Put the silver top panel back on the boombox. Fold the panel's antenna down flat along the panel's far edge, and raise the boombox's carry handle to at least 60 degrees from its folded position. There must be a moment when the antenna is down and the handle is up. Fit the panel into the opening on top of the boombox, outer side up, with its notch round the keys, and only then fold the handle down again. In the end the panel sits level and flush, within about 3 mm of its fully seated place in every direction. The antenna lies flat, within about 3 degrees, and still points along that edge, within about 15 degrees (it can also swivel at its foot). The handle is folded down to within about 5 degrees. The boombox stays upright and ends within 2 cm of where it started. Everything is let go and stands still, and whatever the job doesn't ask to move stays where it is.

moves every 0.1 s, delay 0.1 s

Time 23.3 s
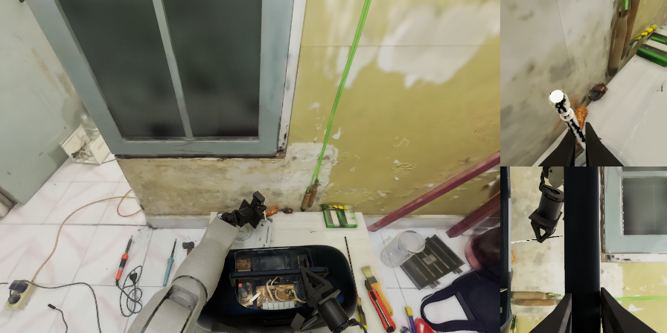C549 R536682309451506587500400507022e634631195 L514722386565546560566506425006e464640261 E500549

L502501500500500500495
L502501500500500500495
L503500500
L502501500500500500504
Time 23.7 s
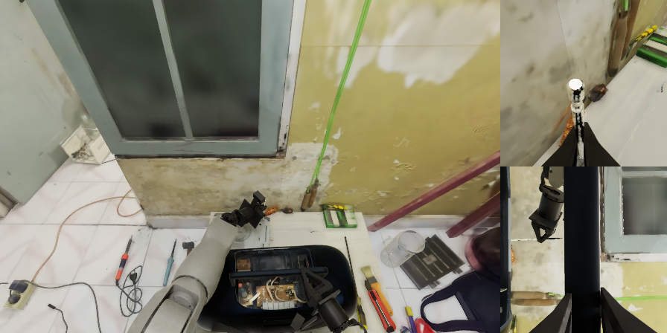C549 R536682308451506587500400507022e634631195 L514722386565546560566506425005e464640261 E500549

hold
hold
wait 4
R500501500500500500530 L495500500500500500490
R500501500500500500530 L491499499
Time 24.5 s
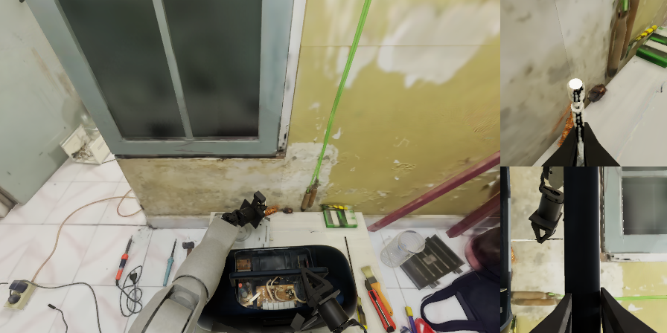C549 R536682308452506587501400507031e634631195 L515722386565546560566506425005e464640261 E500549

R500501500500500499521 L483500498
R500500502500500499505 L477499499
R504499494 L471500498
R508499486 L469500499
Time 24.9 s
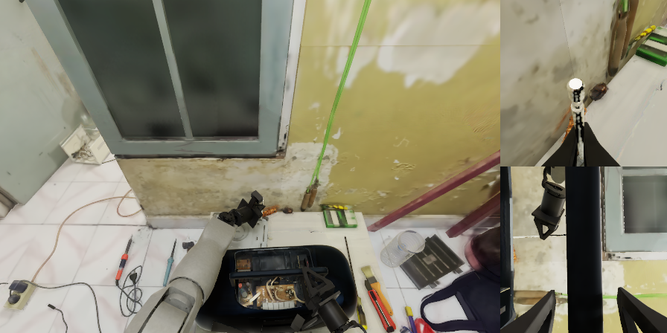C549 R537682308452506587501400507051e635629193 L510721385566545560565506424005e460641260 E500549

R514500480498500501505 L472496500
R518501479496500502505 L477492502
R520500487491500505506 L485483506499498500496
R519500494488499508500 L489476510499497500496
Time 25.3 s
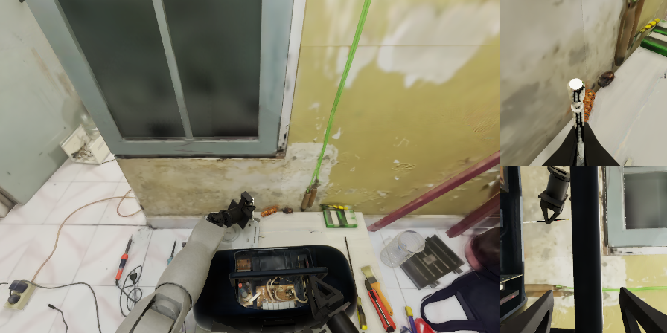C549 R543683300452510587505401514056e640625190 L501719384565547560566505425005e455642257 E500549

R518500499486499510506 L495469512499496499496
R518501501485499510505 L498467514498495499496
R517499502485499510506 L503465512498495500496
R516499501486499509505 L506464510499496500496
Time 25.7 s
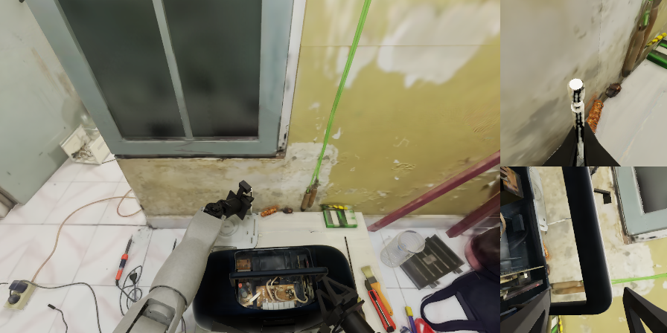C549 R550683301449521583519408535062e646619189 L501707389561549562570503429005e453643254 E500549

R511500500491499506500 L505473506500497499496
R510502499491499506505 L506474503499498499496
R511502500489499508500 L508471502
R510500500491499507500 L510469502500499500496
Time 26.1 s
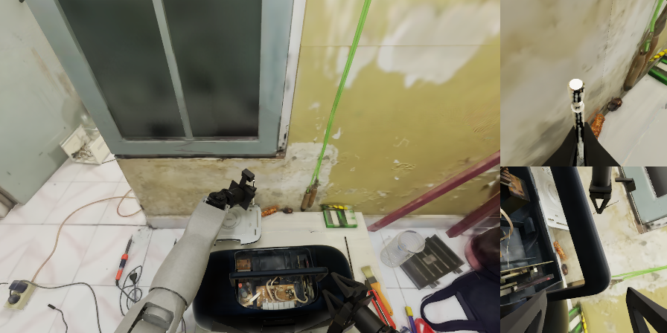C549 R554683301445528579529418549067e651614191 L504696391559550563572502431005e453644253 E500549

R514499502490499506500 L512470500
R513500501488499508500 L514467499500498500496
R511499501491499506500 L514473498
R512500501490499506508 L520476493
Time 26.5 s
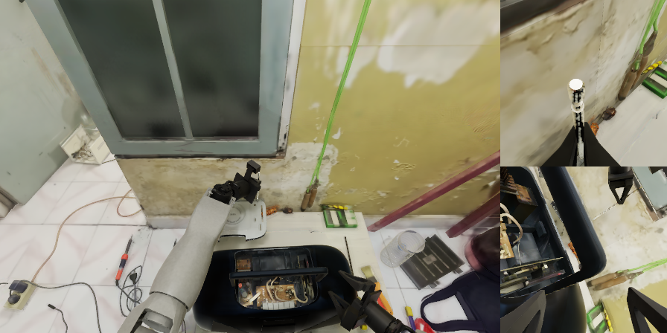C549 R559683302442533574536429560067e654609192 L509684391558550565574502433005e454645250 E500549

R513500500488499508508 L523478488499499499496
R511500501491499506500 L519482489
R512500502491500506500 L523485486
R512500502488500508500 L525487483
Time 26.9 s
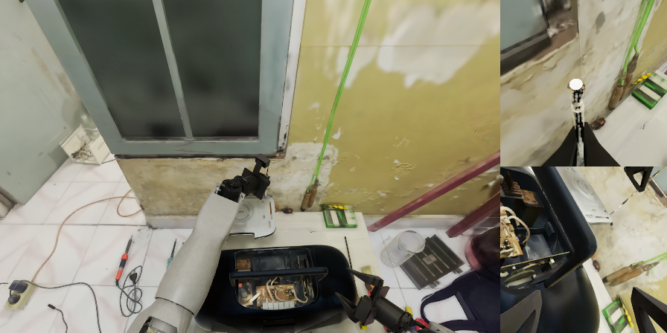C549 R563682302438538568543444570074e658605194 L517677388557550565575501434005e457646247 E500549

R511500501491499506500 L521488485
R515501503491499506507 L525487483499500500496
R516502502488499508507 L525487481
R513501503491499506505 L521486485500499499496
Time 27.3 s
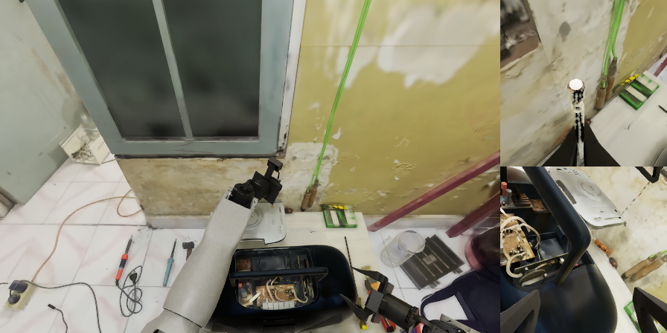C549 R567683301432541561548462579080e660602196 L526673381556552565575501434005e460648243 E500549

R515501504490500506505 L521489482
R516501502486499509500 L521493476
R519500504486499510506 L521494471
R520499507488500508505 L520498471
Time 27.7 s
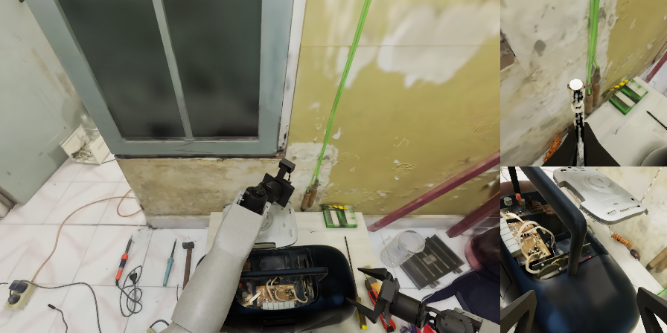C549 R573684301426543552550484585085e663598198 L534668374556550566576501435005e464650237 E500549

R513499505492500505500 L513501480
R508500503495499504500 L508501484
R506500502495500503500 L507498487
R507501503496500503500 L507496488
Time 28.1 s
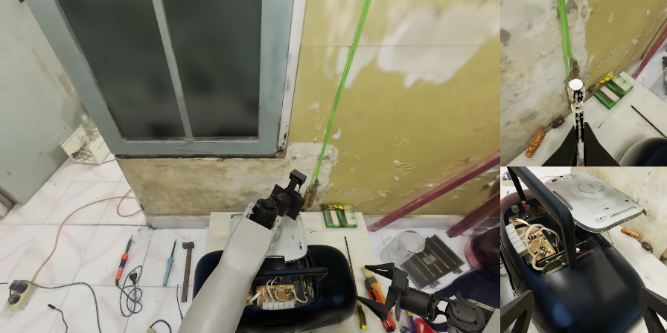C549 R577683302423542548551497586087e664597200 L539670365556551565576501435005e466651230 E500549

R505500502497499503500 L507498488
R505500503 L505499491
R502499503 L504499493
R500499502 L503499494
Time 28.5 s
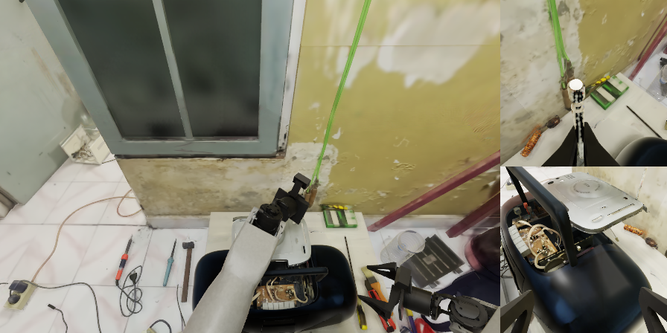C549 R578684302422542546551501586087e664597200 L542670362556551565575500434005e467652228 E500549

L503498494
L504498493e496501497
L505498493500499500496e495501498
L503499494
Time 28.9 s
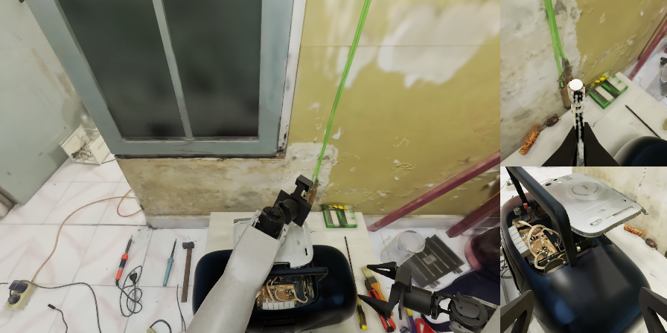C549 R578684302422542546551500586087e664597200 L544669359556551566576500435005e467652226 E500549

L498499498
L496500500
L496500501
L496499501
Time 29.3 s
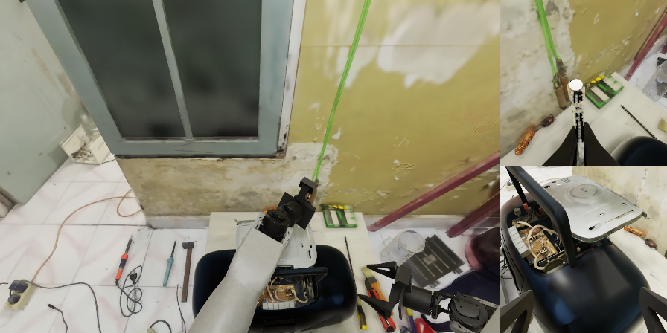C549 R578683302422542546551500586087e664597200 L545669358556551565576500435005e466652226 E500549

L497499501
L498500500
hold
hold
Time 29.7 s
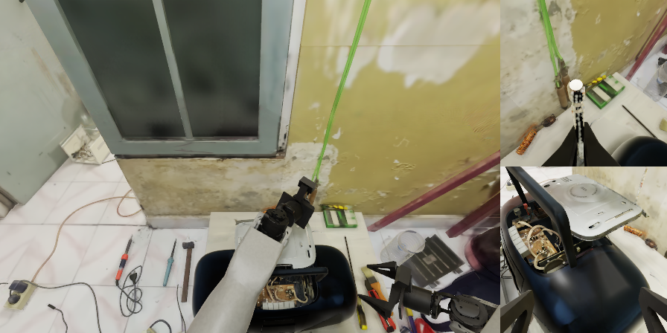C549 R578683302422542546551500586087e664597200 L544669359556551566576501435005e466652226 E500549

hold
hold
hold
hold
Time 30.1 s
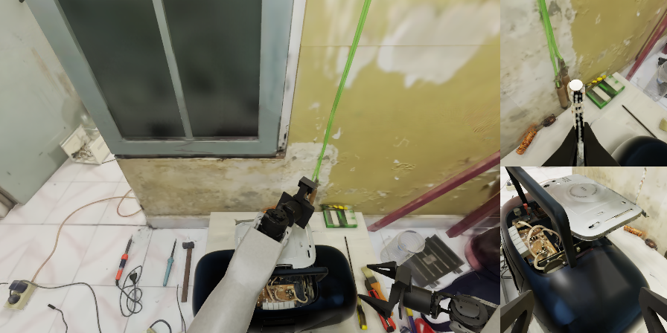C549 R578683302422542546551500586087e664597200 L544669358556551566576501435005e466652226 E500549

hold
hold
hold
hold
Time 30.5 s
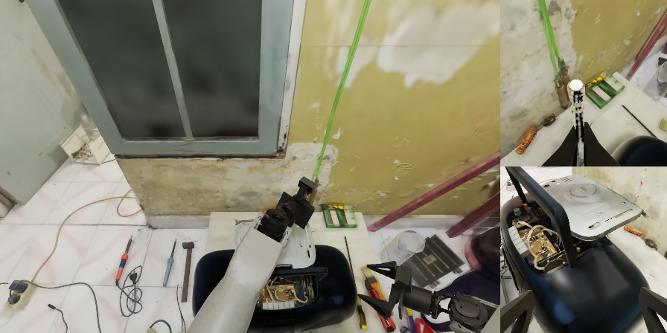C549 R578683302422542546551500586087e664597200 L544669358556551566576501435005e466652226 E500549

hold
hold
hold
hold
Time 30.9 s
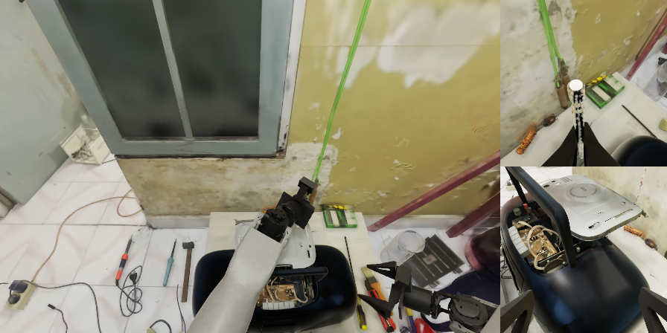C549 R578683302422542546551500586087e664597200 L544669358556551566576501435005e466652226 E500549

hold
hold
hold
hold
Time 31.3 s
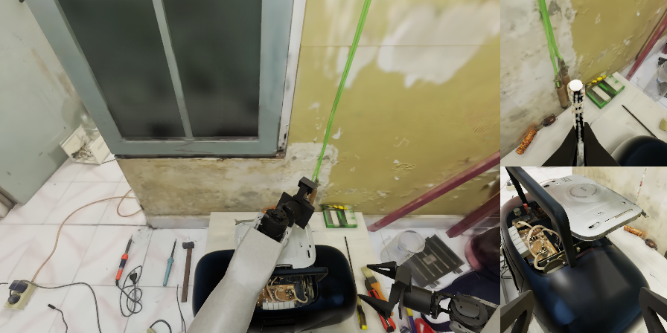C549 R578683302422542546551500586087e664597200 L544669358556551566576501435005e466652226 E500549

hold
hold
hold
hold
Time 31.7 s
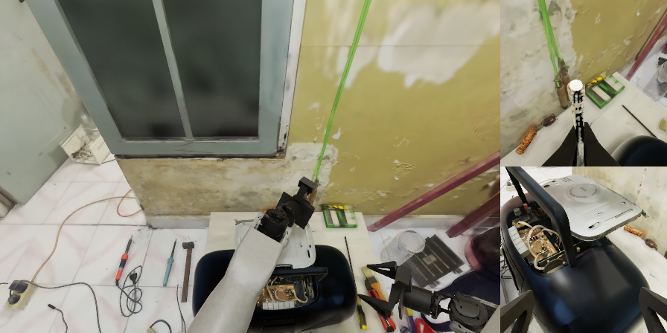C549 R578683302422542546551500586087e664597200 L544669358556551566576501435005e466652226 E500549

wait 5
L500501495
L500501490499500501496
L500502484499499502496
L499504480
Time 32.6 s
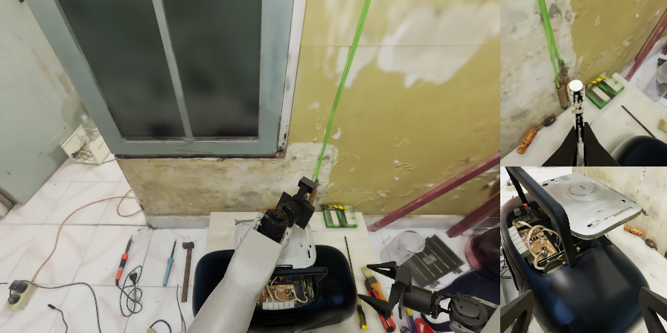C549 R578683302422542546551500586087e664597200 L543667357555551566577501436005e465652223 E500549

L501505474500500502496
L502506472
L501506474
L501506475
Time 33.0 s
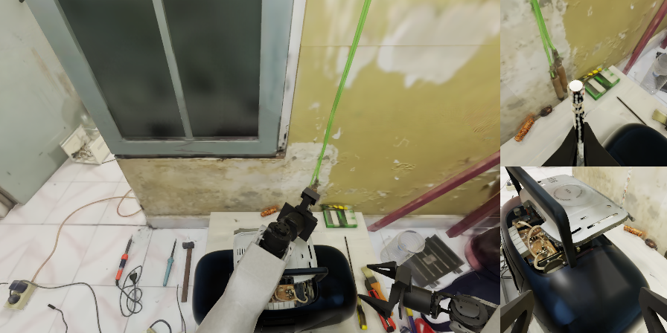C549 R578683302422542546551500586087e664597200 L544669346554552566577502436005e464653216 E500549

L500505483
L500505487
L500506488
L500505489
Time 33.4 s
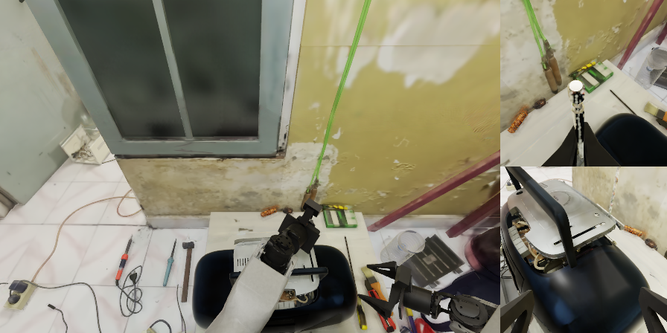C549 R578683302422542546551500586087e664597200 L544670340554553566577502436005e463653210 E500549

L500507492
L501509493
L501509495
L501509495
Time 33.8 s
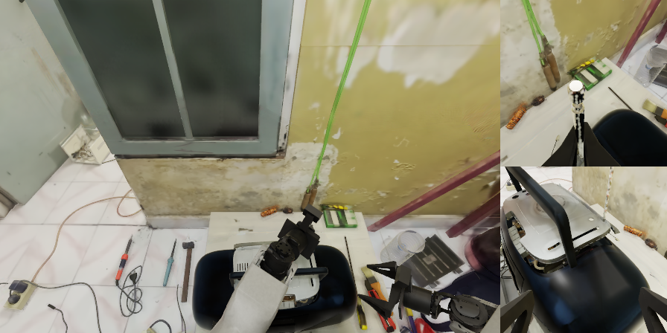C549 R578683302422542546551500586087e664597200 L545673337554553566577502436005e462653207 E500549

L500508496
L500508496
L500509497
L500507498
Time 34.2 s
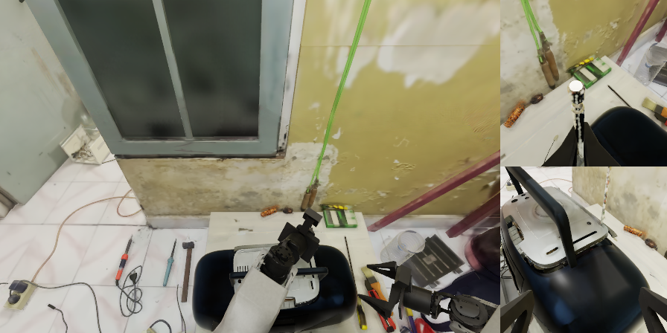C549 R578683302422542546551500586087e664597200 L544674336554553566577502436005e462653206 E500549

L501504499
L501502499
hold
hold
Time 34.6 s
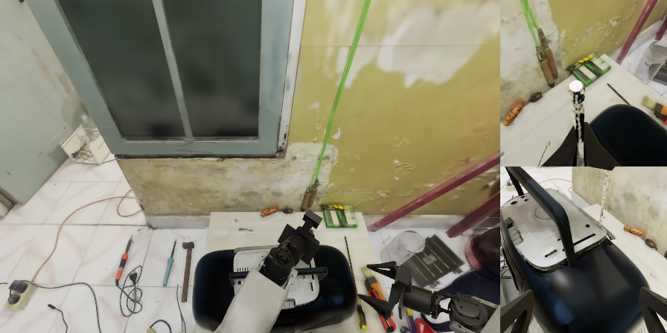C549 R578683302422542546551500586087e664597200 L545675336554553566577502436005e462653205 E500549

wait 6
L500502500
L500504500
L500505500
L500506500
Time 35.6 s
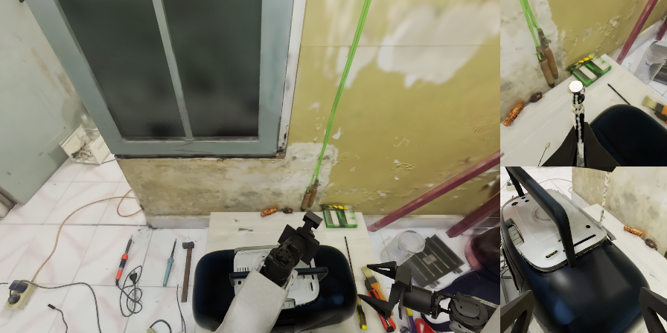C549 R578683302422542546551500586087e664597200 L545676336553553566577502436005e462653205 E500549

L500506500
L500506499
L500505499
L501505499
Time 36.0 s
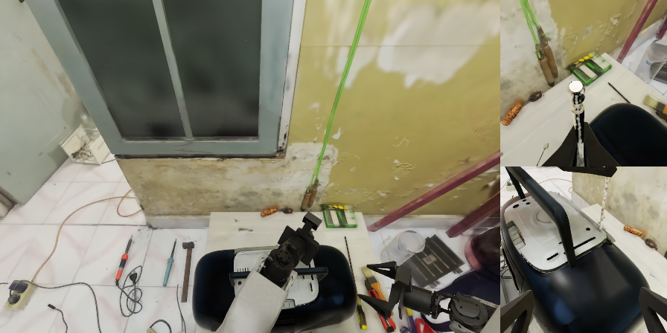C549 R578683302422542546551500586087e664597200 L545678336554553566577502436005e462653205 E500549

L501503500
L500502500
hold
hold
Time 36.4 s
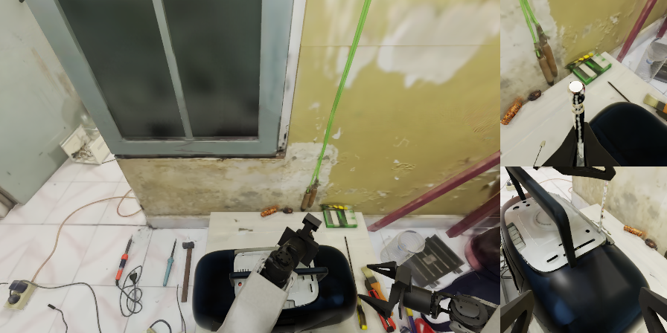C549 R578683302422542546551500586087e664597200 L545679335553553566577502436005e462653205 E500549

hold
hold
hold
L500502499
L500504499
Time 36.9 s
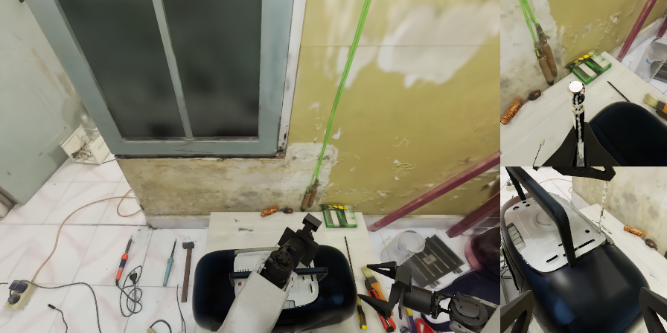C549 R578683302422542546551500586087e664597200 L545679335553553566577502436005e462653205 E500549

L501505498
L501505498
L501504499
L501502499
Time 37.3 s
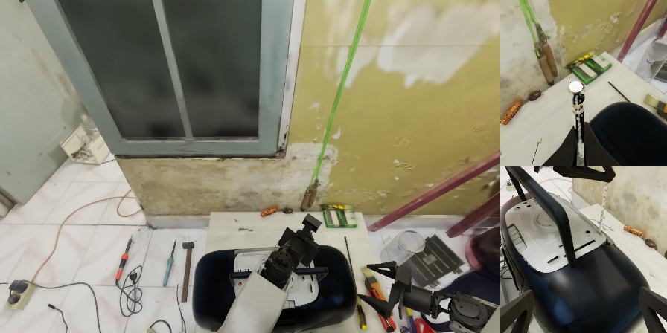C549 R578683302422542546551500586087e664597200 L545680335553552566577503436005e462653205 E500549

hold
hold
hold
hold
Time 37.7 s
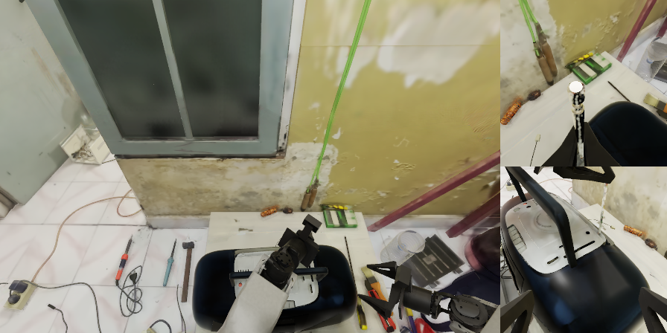C549 R578683302422542546551500586087e664597201 L545680335553553566577503436005e462653204 E500549

R496495510500496502496 L500501500500500500518
R492489520501492504495 L500501500499500500518
R490484533503491505485 L497498496500500500517
R488482536504490506488 L494496492
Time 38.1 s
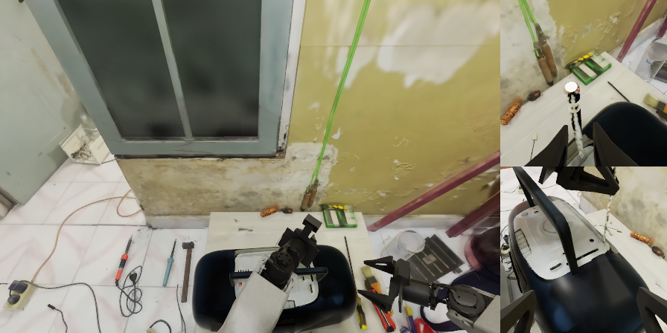C549 R576680308415538537541502591077e662601204 L545679335554552567577503436023e462653204 E500549

R490484532503492505495 L493496491
R488486531503492505490 L488498485
R485485530503490506490 L485495481
R487489526502493505495 L486496482
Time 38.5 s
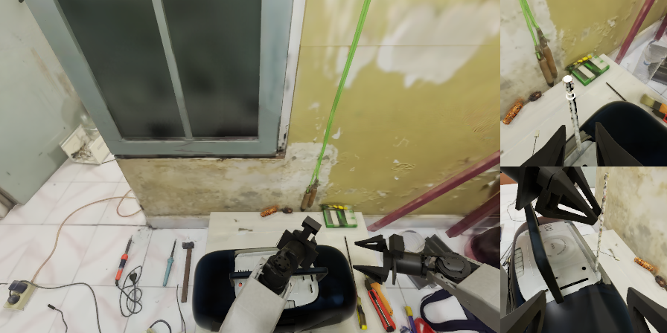C549 R572674319408531526527501596061e656609213 L543674330554551567577503436025e459653199 E500549

R482488523502494505493 L483499478497499500500
R480489520501493505493 L480499472497498500500
R482494517501494504500 L482499472
R480494516501496504495 L482502469497499501496
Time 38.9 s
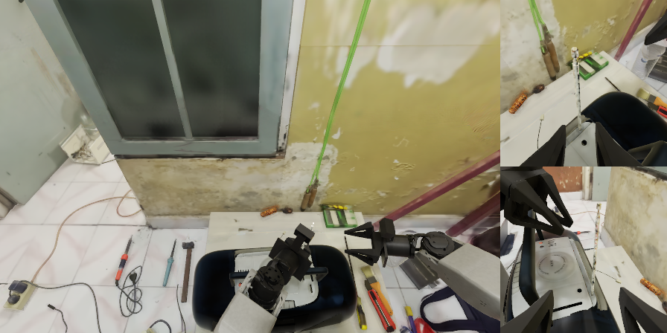C549 R565669326404524518518501598054e650617221 L536671321553551567578502437025e454651190 E500549

R479494514501495504495 L481502468497498500500
R479495513500495504500 L479498468498498500500
R481495513500496504500 L479503466497498500495
R488497507500498502500e491508509 L487505478497499501495e485493481
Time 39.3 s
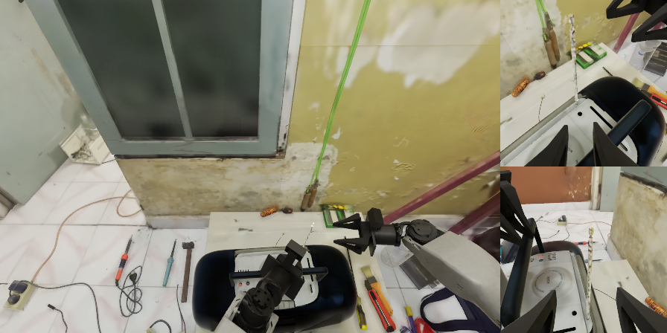C549 R557666331402518511511501599049e644622227 L529670310552553567579500439018e449648180 E500549

R496500503e497503503 L494505491e484498498
R494500503500498501500 L490503488499500500500
R495500503e496503505 L489502490e482496495
R493501503 L488504484498499501500
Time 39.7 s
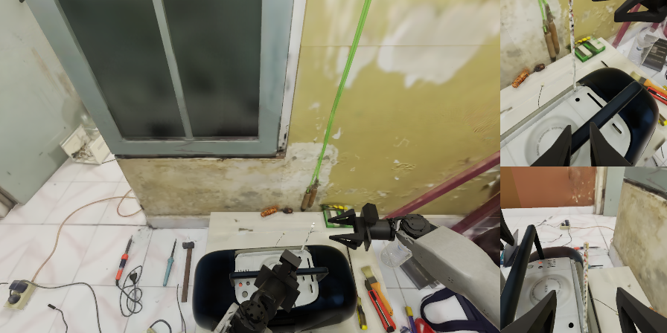C549 R556666332402517509509501600049e642623229 L525670305551554568580500440015e443646175 E500549

R495499503 L483514480496499502494
R497501501 L477518478496498502494
R498502500 L480521480496499502500
R498502500 L481524485496499503500
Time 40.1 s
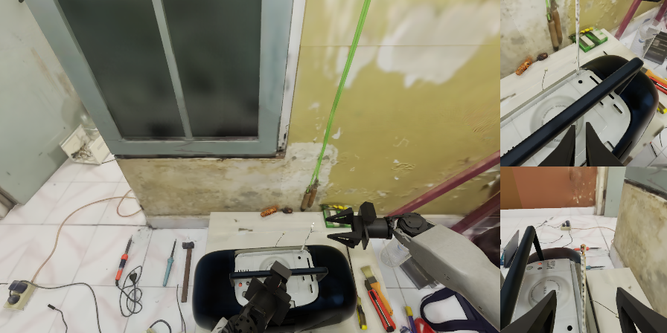C549 R554665333402517509509501600049e641624230 L518675298548558566581499442009e438642169 E500549

R498502499 L484522489496499502500
R499502500 L484520492496499502500
R499502500 L486518493497499502500
L492514494
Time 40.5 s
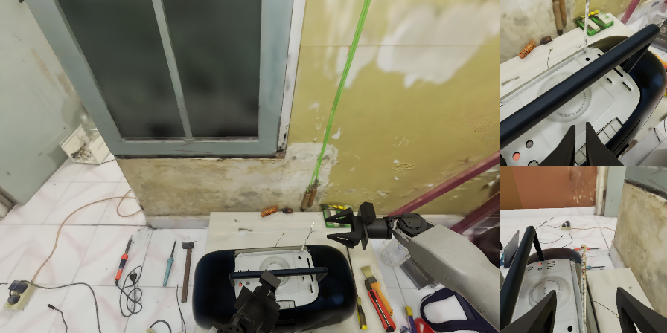C549 R554666333402517509509501600049e641624230 L513681295546561565582499443009e435640166 E500549

L493512494498500501491
L493511495498500501491
L492510496
L493511496498500501500
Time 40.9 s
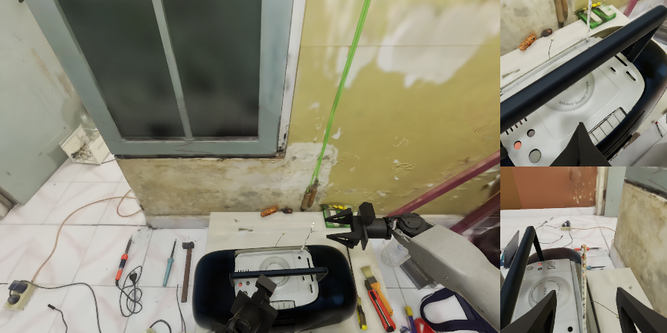C549 R554666333402517509509501600049e641624230 L511684294545562564582499443000e434639165 E500549

L494510496
L494510496498499501500
L494510496
L496508496
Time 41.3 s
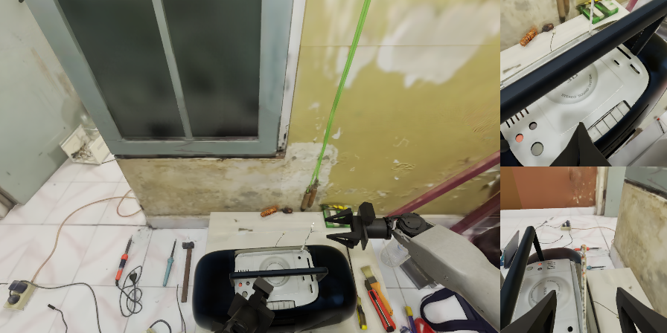C549 R554666333402517509509501600049e641624230 L509686293544564563582499443000e433639164 E500549

L497505498
L498504499
L498503499
L498503499
L498503499
L499503500
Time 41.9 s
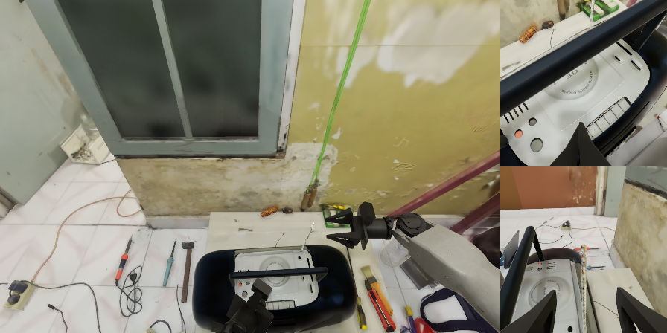C549 R554666333402517509509501600049e641624230 L509687292544564563583499444000e433638163 E500549

L499503499
L499502499
hold
hold
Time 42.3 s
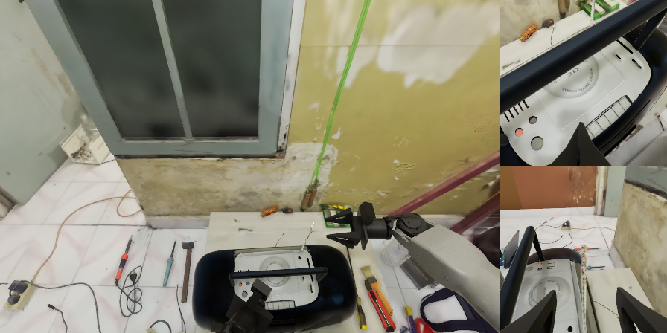C549 R554666333402517509509501600049e640625230 L508687292544564563583499444000e433638164 E500549

hold
R498502500500499502495 L502508506502500499508
R496503500501499505495 L505516512504500497500
R492504500501500507495 L507526517507500495500
R491505500500500508495 L509528522509500494500
R494503499500499505495 L506518515505500496500
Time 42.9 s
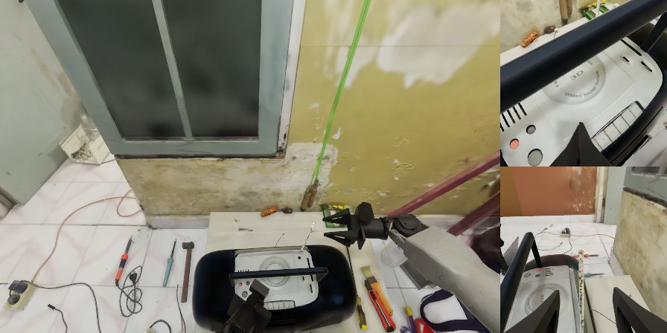C549 R551666334401509509509501600041e637627231 L509696298547555569583500444000e434640166 E500549

R494504500501500505495 L506516510504500497500
R493504500501500508495 L506516512506500496500
R491505500500500508495 L504521507503500497500
R488505500501500508495 L502517503
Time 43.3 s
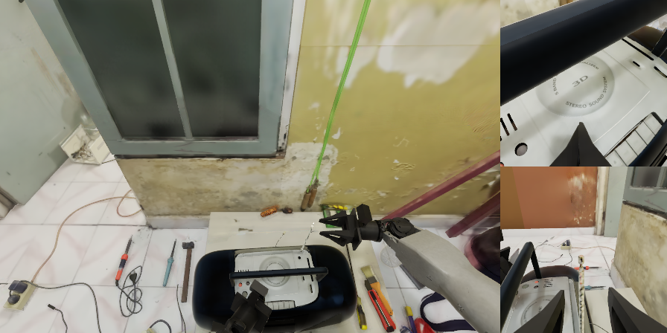C549 R549667335400500509509501600034e633630232 L510704301549550571583499444000e436642169 E500549

R489503500501499506495 L502510501
R488502500500499505495 L502509499
R489501500500500504495 L501508498
R489501500500500503495 L500507497
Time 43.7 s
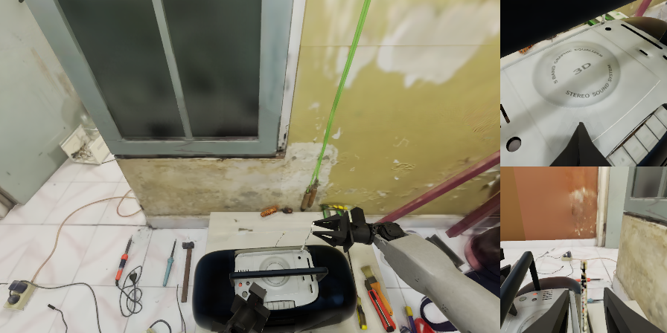C549 R544667334401492508508501600027e628634232 L510707301549549572583499444000e437643170 E500549

R490501500500500503495 L500505497
R492501500500500502495 L499506496
R496501500500500501495 L500504498
R500501500501500500495 L501504498
